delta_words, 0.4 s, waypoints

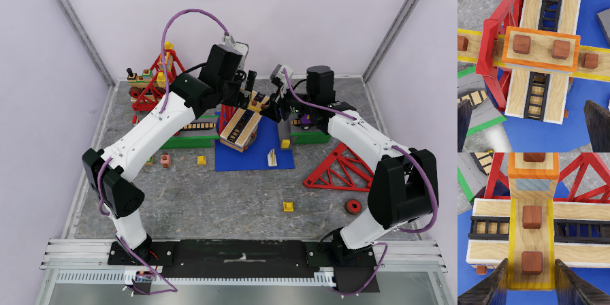R 94 638 520, -82 35 45, 48 1 88, 31. L -7 567 518, 28 58 76, 93 3 -36, 79. Camera 850, -3 87 49, 100 3 0

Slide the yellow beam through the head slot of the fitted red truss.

R right 0 tipaway 0 close 14 L right 20 up 1 away 22 tipnear 5 cw 8 tipleft 1 open 1
